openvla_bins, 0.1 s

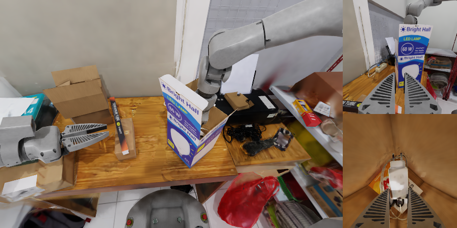R 102 80 668, -7 64 77, 12 -76 64, 47. L -224 56 455, 84 -16 52, 49 66 -58, 22. Base. Head -4 48. Camera 679, 4 -67 -74

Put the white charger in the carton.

128 131 131 128 128 128 86 128 128 128 128 128 128 50 128 128 128 128 128
